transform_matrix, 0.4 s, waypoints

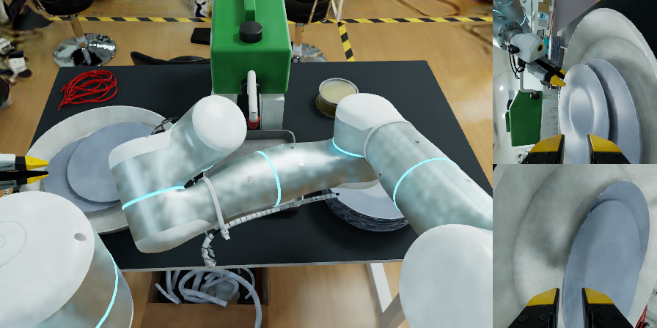R 683 239 54, 29 49 -82, 25 79 56, 24. L 660 485 90, 37 -87 -31, -17 26 -95, 23. Camera 57 38 845, 63 -2 -78, -2 -100 1
right matrix: -0.922 0.253 0.295 0.683 0.372 0.791 0.485 0.239 -0.111 0.557 -0.823 0.054; gripper: 0.024
left matrix: -0.912 -0.167 0.374 0.660 -0.407 0.263 -0.875 0.485 0.047 -0.950 -0.308 0.090; gripper: 0.023

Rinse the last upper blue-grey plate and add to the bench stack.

right matrix: -0.923 0.250 0.291 0.683 0.368 0.791 0.488 0.243 -0.108 0.558 -0.823 0.048
left matrix: -0.912 -0.176 0.371 0.660 -0.407 0.270 -0.872 0.485 0.053 -0.946 -0.318 0.090; gripper: 0.024
